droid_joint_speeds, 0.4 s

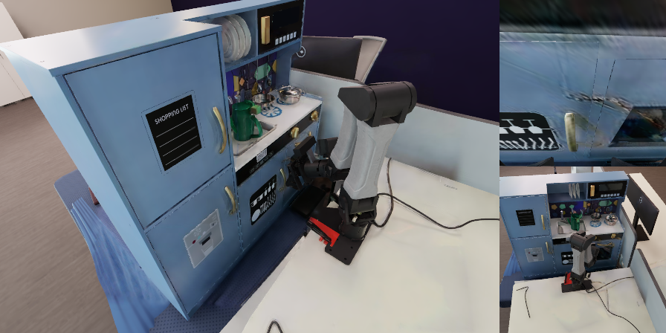R joints -41 95 8 50 -35 -23, 257 -116 -33, 87 -1 -49, -1 -100 0, 65. Camera -58 464 599, 51 -56 -65, -77 -64 -6

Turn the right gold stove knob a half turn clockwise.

[-0.68, 0.06, 0.08, 0.10, -0.62, -0.96, 0.11]
